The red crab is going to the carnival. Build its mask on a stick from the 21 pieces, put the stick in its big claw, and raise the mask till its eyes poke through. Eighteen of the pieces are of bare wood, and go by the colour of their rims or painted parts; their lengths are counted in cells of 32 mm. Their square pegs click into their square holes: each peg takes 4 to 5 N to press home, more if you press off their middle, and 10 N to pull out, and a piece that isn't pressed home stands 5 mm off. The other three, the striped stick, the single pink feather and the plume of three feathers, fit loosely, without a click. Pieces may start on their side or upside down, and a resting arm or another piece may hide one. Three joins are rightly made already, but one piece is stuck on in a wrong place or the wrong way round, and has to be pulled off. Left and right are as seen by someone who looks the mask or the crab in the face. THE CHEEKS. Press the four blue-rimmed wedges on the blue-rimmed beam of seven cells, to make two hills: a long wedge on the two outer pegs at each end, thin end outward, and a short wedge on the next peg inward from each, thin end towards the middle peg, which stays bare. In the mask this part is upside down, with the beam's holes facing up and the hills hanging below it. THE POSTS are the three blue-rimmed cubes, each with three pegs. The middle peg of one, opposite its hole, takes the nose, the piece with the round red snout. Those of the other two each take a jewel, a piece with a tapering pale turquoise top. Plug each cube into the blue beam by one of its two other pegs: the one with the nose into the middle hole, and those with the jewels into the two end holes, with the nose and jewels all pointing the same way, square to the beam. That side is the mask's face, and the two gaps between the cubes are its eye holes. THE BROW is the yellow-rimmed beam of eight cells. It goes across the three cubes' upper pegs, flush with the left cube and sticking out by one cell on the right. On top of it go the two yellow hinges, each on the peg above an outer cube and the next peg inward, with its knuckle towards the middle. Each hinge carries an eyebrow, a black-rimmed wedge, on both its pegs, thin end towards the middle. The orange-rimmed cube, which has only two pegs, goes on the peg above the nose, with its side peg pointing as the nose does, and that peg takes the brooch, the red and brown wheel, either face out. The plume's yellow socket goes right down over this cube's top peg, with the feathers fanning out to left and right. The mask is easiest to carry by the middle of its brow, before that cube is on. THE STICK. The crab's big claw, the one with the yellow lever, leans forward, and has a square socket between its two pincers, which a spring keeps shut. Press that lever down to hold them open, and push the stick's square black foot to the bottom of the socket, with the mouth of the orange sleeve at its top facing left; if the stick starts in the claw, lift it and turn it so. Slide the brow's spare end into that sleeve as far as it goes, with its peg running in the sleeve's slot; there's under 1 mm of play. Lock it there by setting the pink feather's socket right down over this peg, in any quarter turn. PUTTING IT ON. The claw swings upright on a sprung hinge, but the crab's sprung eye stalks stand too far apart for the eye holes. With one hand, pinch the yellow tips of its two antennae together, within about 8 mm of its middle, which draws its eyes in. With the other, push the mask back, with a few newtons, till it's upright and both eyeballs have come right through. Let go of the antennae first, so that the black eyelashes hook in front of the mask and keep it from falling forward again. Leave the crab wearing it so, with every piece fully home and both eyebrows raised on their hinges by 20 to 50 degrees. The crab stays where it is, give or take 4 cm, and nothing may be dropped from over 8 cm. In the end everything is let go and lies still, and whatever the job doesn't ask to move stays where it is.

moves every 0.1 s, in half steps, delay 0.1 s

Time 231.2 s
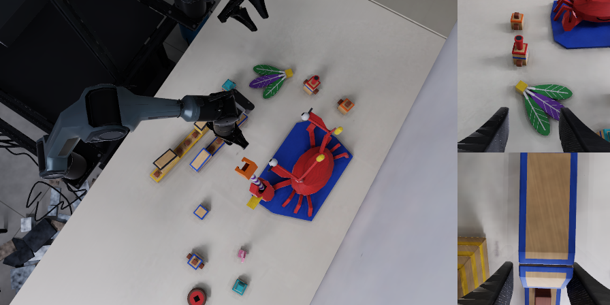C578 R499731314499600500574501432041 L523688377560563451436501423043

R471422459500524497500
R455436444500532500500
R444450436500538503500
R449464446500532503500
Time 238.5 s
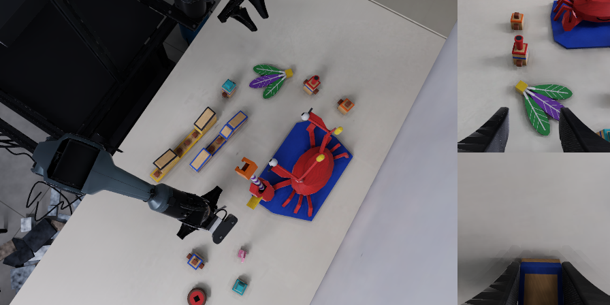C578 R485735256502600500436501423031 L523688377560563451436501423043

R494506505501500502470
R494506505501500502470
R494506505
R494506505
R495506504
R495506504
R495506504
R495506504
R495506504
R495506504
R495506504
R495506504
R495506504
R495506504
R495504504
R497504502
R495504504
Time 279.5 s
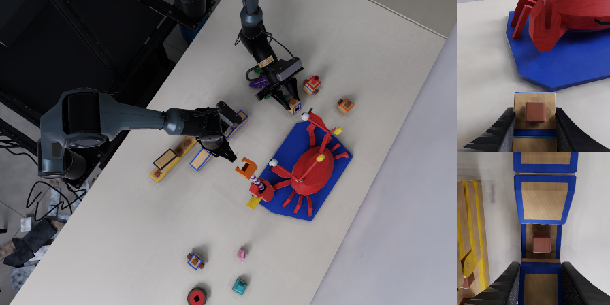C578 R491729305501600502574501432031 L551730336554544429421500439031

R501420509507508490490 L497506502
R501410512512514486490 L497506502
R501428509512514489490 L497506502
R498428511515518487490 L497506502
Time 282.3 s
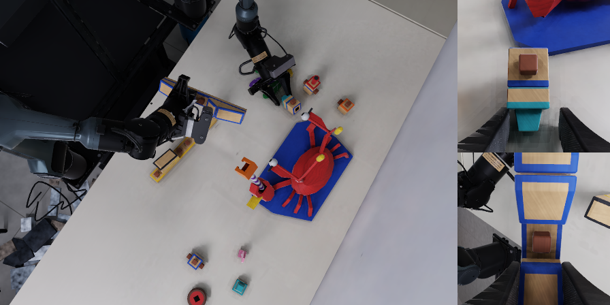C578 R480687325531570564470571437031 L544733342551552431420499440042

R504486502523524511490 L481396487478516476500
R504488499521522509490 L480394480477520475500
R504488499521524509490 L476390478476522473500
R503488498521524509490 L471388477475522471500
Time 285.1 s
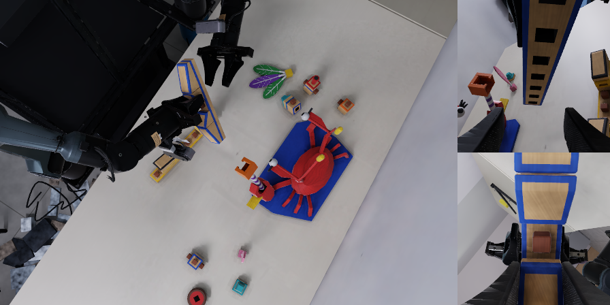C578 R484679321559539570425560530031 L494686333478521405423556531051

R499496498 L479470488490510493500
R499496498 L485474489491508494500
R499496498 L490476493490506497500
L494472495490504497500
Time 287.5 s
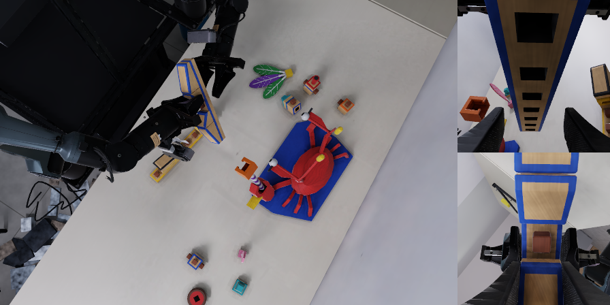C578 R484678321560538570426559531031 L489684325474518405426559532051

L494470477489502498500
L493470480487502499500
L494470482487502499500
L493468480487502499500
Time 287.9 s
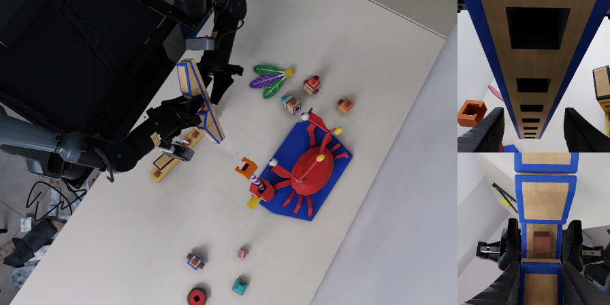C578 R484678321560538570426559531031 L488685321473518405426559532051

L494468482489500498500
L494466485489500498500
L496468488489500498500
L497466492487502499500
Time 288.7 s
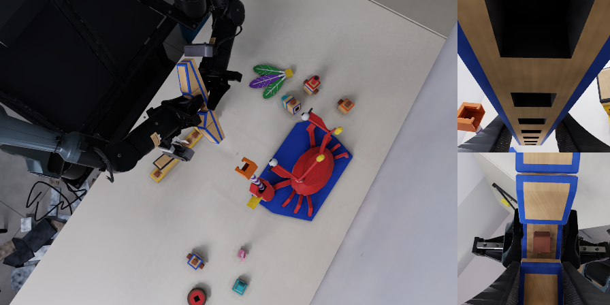C578 R483678321560538571426559531031 L488686318474519405425558532034

L494464499487504499469
L494464499487504499469
L494464499487504499469
L494464499487504499490
L494464499487504499490
L494464499487504499490
L494464499487504499490
L494466499487504499490
L494468499489502498490
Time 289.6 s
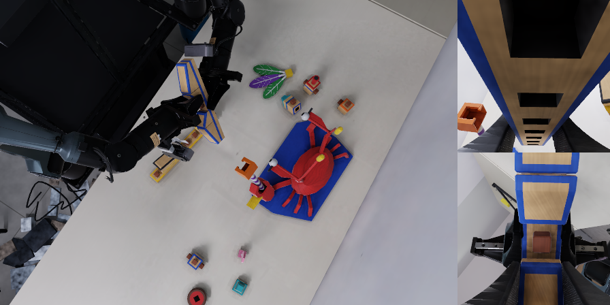C578 R483678321560538571426559531031 L488686318474518405426559531031

L494472499490502500490
L494472499490502500490
L494472499490502500490
L494472499490502500490
L494472499490502500490
L494472499490502500490
L494474499491502501490
L493478500493502500490
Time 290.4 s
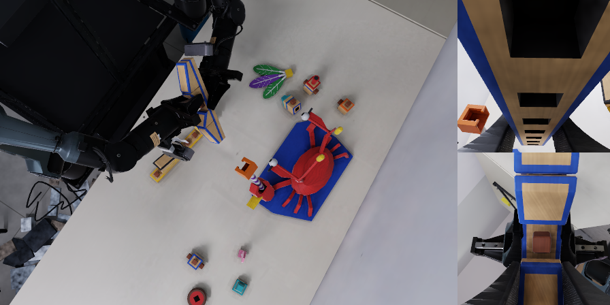C578 R484677321560537571426560531031 L488685318475517405426560531031

R500506500 L493480500494502502490
R499506498 L493480500494502502490
R499506498 L493482500494504502490
R499506498 L492482499494504502490
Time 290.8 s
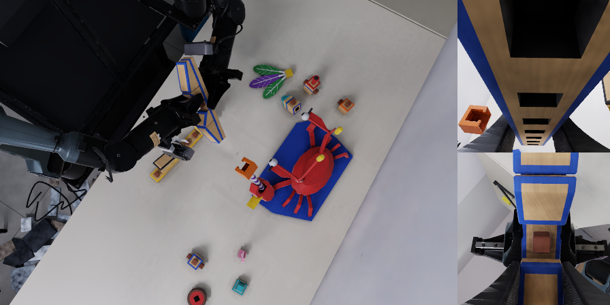C578 R484677321560537571426560531031 L488684318475517405426560530031

R500508497 L493482497494502502490
R500508497 L494482499494502502490
R500508497 L492482499494504502490
R500508497 L492482499494504502490
R500508497 L493482497494502502490
R500506497 L494482499494502502490
R500506497 L493482500494504502490
R499506498500502503516 L492482499494504502490
R499506498500502503516 L493482497494502502490
R500506497500502503513 L494482499494502502490
R500506500
R498504501 L504508499
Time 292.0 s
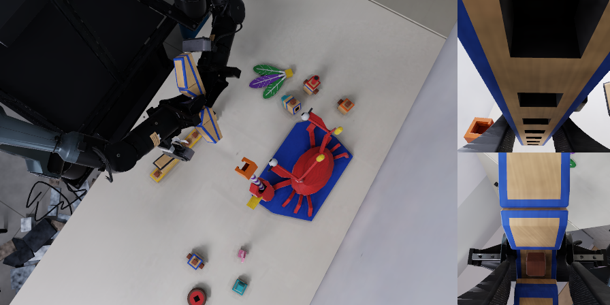C578 R484677321561537570426560531045 L486681318472512405427562529031

R498504501 L504510499
R498504501 L506510501
R494502499 L506512501
R491502494 L506512501
R482496481 L504512499
R471490469 L504510499
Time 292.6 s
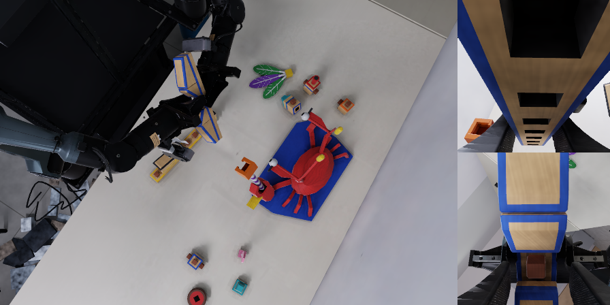C578 R484677320561537570426559532045 L486681318472512405427562529031

R463484470 L506510501
R461482476 L506512501
R466484483497494500500 L506512501
R469486488497494500500 L506512501
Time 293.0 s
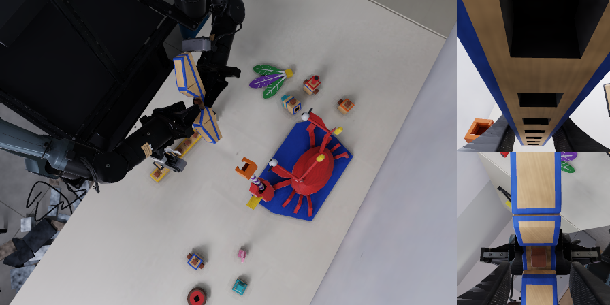C578 R480675314562538569426559533045 L486680318472512405427562529031

R474488491 L506512501
R480490497 L506512501
R483490497 L506512501
R482490496 L506512501
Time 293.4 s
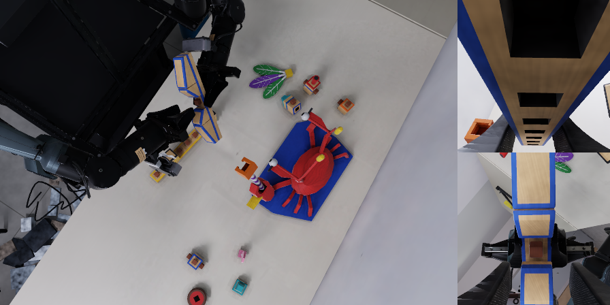C578 R478674312561538569426559532045 L486680318472512405427562529031

R480488492 L506512501
R480488492 L506510501
R483490497 L504510499
R487494502 L503508500
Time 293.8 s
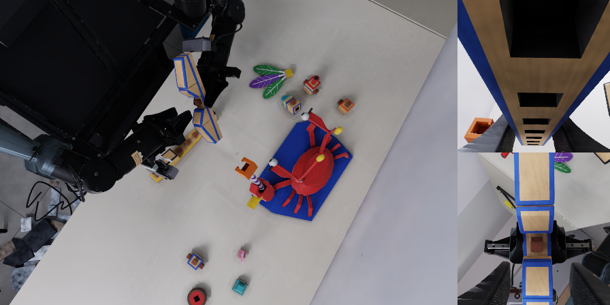C578 R476673310561538569426559533045 L487681317473513405427562529031

R489494505 L503506500
R491494504 L501506502
R491494504 L503506500
R491494504 L503506500
R491494504 L501506502
R491494504 L501506502
R492496506 L503506500
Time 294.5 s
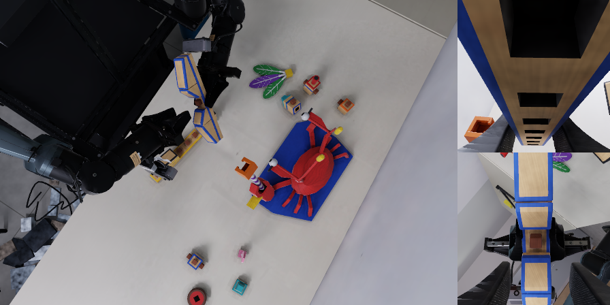C578 R475673310561538570426559532045 L487681317473513405427562529031

R495498504 L501506502
L501506502
L503506500
L503506500
R500502500 L506506501
R502504496497500500500 L508506501502496503490
R511514485488498497500 L524506500506486508490
R519524474478498494500 L538506502508478511490
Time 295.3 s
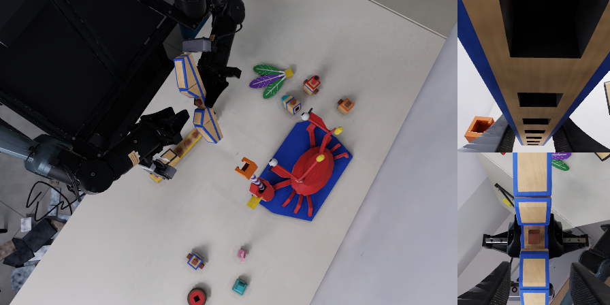C578 R475673310560539570426560531045 L487681317474513404426561529031

R530538456467496492500 L558508505510468517490
R541548444459496490500 L567508508512462521490
R544554434453494489500 L575510512512458523490
R544556431453494489500 L578510516511456526490
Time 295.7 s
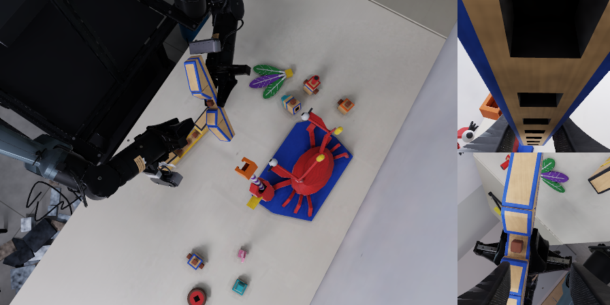C578 R478678304559547565428567517045 L495681318488516402418554519031

R542556428453492489500 L575512522511456526490
R539554428453492489500 L572512525510458527490
R538554426451490491494 L568514530508460529490
R538552426453488492494 L565514532509460530490
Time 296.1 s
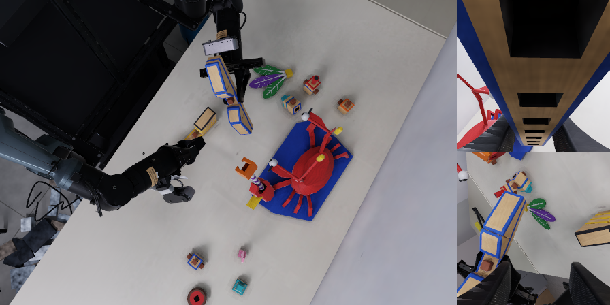C578 R484686293559560554432573493043 L508683321511522403408539498031

R537552424453486492500 L560516538508460531490
R536552423453486492500 L558518540508460531490
R533552419453486492500 L553520543506460533490
R533550419453484492500 L549522544506462533490
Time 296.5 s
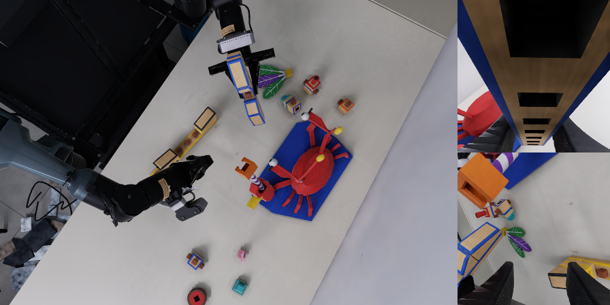C578 R489693283557568545436572473040 L516684326526527407405526481031

R530548419454484494500 L543524546505462534490
R530548419452482495500 L541524547505464534490
R529546417452482495500 L535526549503464535490
R529546417452480495500 L531526549503464535490
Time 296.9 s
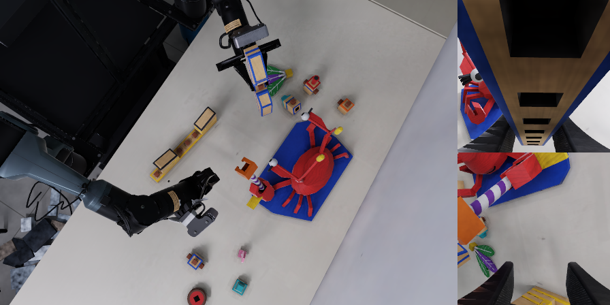C578 R492700272555576535442565450040 L523687332539535415408509462031

R528544416453480497500 L525528549503466535490
R527544417453480497500 L521528549501466536490
R524542416454478498500 L515530548501466536490
R524540416454478498500 L511530549501468536490
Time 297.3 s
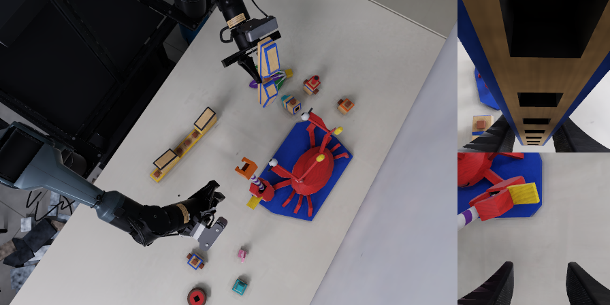C578 R496707260553582523451551430040 L526691340546544423417491445031

R524540416454476498500 L508532549500468537490
R524538416454476498500 L502532548500468537490
R524538416456476500500 L497532544501472536490
R522536418456476500500 L492534543500470534490
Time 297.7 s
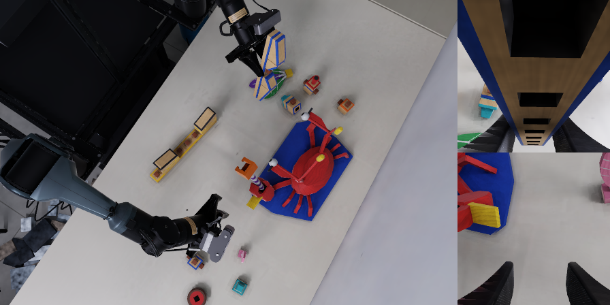C578 R499714247551586510464532413040 L527696348550554433435472429031

R517524441468484501500 L495524531501480522490
R512514465480490500500 L496514518504490509490
R510506483489496498500 L497506507
R509504489493498497500 L500502503
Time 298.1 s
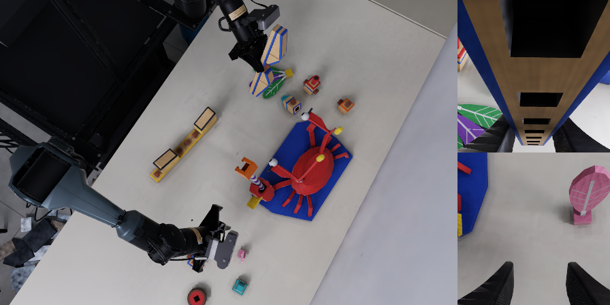C578 R500717241550587504470521407040 L526699351551559437447464423031

R509504489
R507504490
R507504490
R507504490
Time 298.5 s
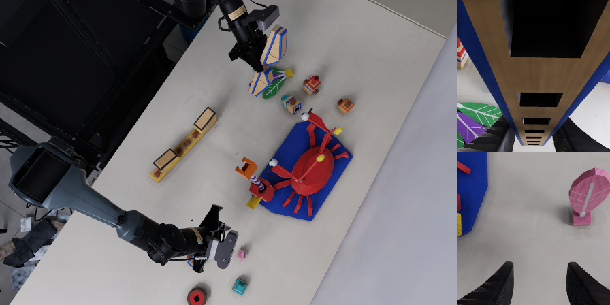C578 R500717241550587504471521407040 L526699352551560438447465423031

R507504490
R507504490
R507504490
R506504491
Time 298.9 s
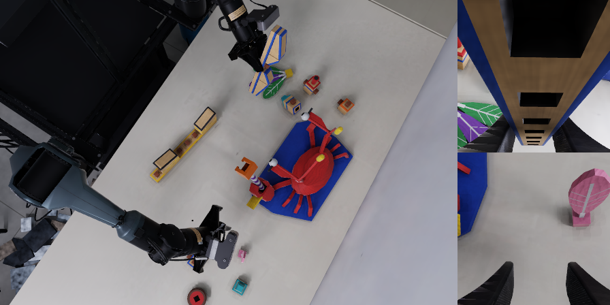C578 R501717241550587503471521407040 L526699352551560438446467423031

R505502494
R503500498
hold
hold
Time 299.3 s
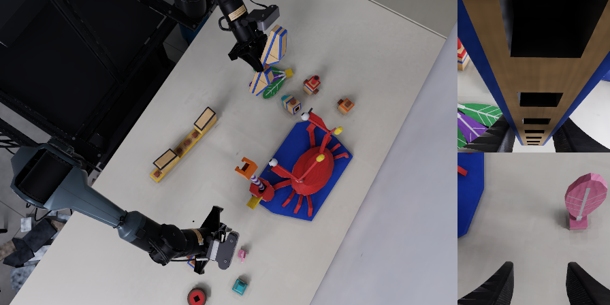C578 R501717240550586502471519406040 L526699352551560438446467423031

hold
L501502502
L501502504498498501490
L505502511496490508490
L508504519495482513490
L508508529496472522490
L508512536495466528490
L505512538495464533490
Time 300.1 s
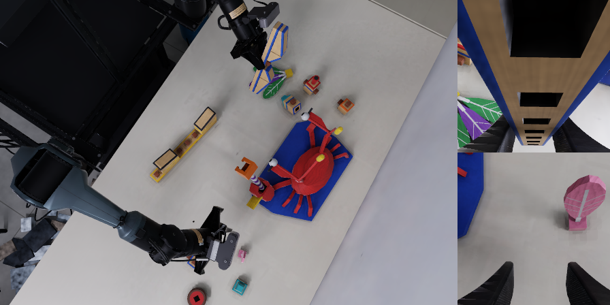C578 R501717240551586502471519406040 L527700355553563443458461418031

L500514534493466535490
L492516530494468536490
L487518527494470536490
L481520521495472538490
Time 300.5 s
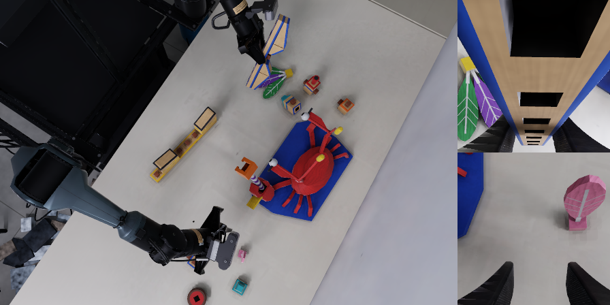C578 R501717240551586502471519406040 L526701359550570449479453414031

L477522519494472539490
L471524514495474541490
L467526509496476542490
L464528504497478544490
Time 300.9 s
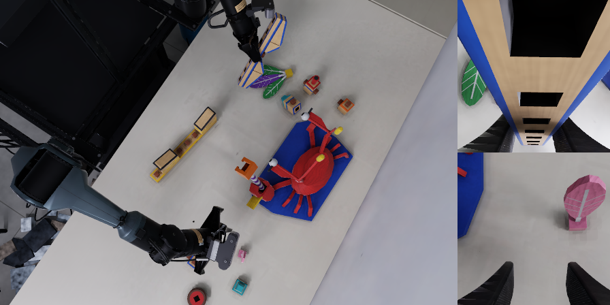C578 R501717240551586502471519406040 L522705362541579454502449414031

L461532501498480546490
L459538498501482549490
L457540494502484548490
L456538490503486549490
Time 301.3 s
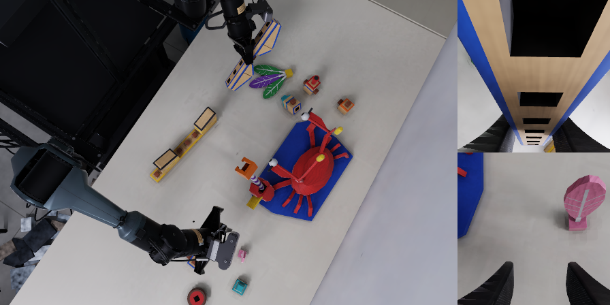C578 R501717240551586502471519406040 L515708361526586457523451416031

L455536488503486549490
L453534487503486549490
L452532485503486549490
L451530483503488549490
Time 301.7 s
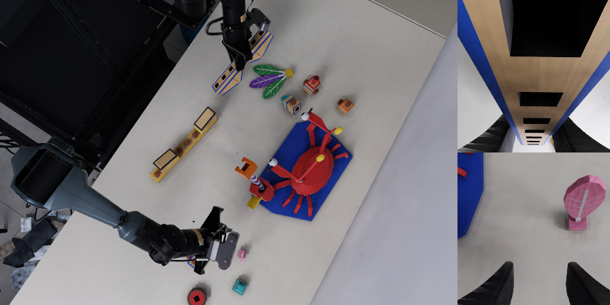C578 R501717240551586502471519406040 L508713359506591459541460418031

L452528481503488549490
L450524479503488549490
L451520476502488550490
L451514473502486550490
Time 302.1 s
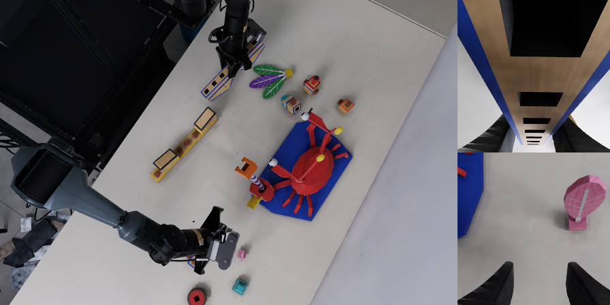C578 R501717240551586502471519406040 L502716355487591460555473421031

L450512472500486552490
L456510473501486549490
L461510474500488544490
L470506479498490536490
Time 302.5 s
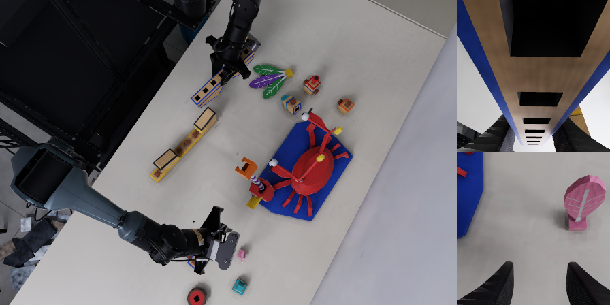C578 R501717240551586502471519406040 L495718350469585459565488425031

L478510486498492528490
L481514491499494523490
L484518494500496520490
L485516496500496517490
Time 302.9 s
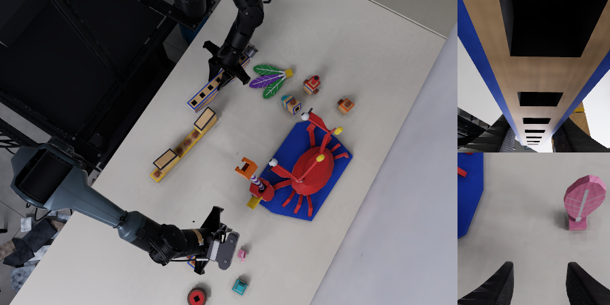C578 R501717240551586502471519406040 L493720347460581456569495428031

L487516499501498514490
L488518501501498512490
L488516504503498510490
L489514505501498509490
